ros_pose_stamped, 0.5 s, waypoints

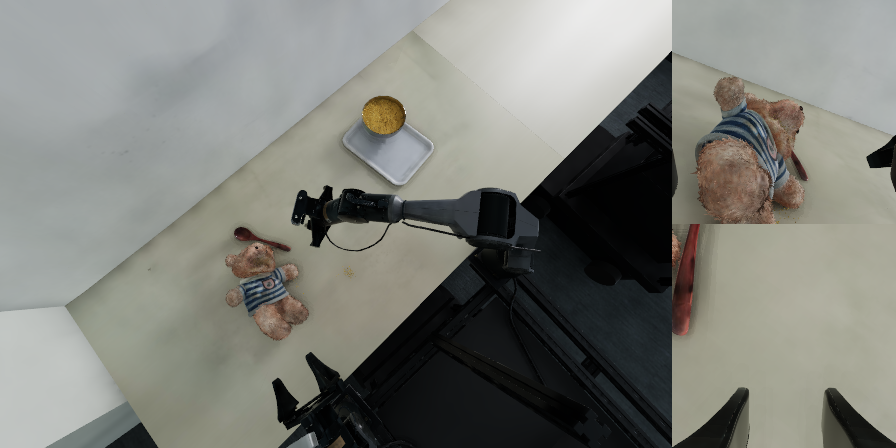R 437 17 91, 39 30 -87, 56 -82 -3, 32. L 186 273 217, 98 -11 -13, -5 -91 42, 99. Camera 259 83 826, 16 -15 -98, -69 -73 0
right_pose: {position: {x: 0.4373, y: 0.0167, z: 0.0910}, orientation: {x: -0.925, y: -0.283, z: -0.240, w: 0.088}}
right_gripper: {position: 0.0324}
left_pose: {position: {x: 0.1859, y: 0.2730, z: 0.2170}, orientation: {x: 0.743, y: 0.122, z: 0.633, w: 0.180}}
left_gripper: {position: 0.0994}

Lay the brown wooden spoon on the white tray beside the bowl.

right_pose: {position: {x: 0.4455, y: 0.1170, z: 0.0569}, orientation: {x: -0.931, y: -0.208, z: -0.253, w: 0.163}}
right_gripper: {position: 0.0332}
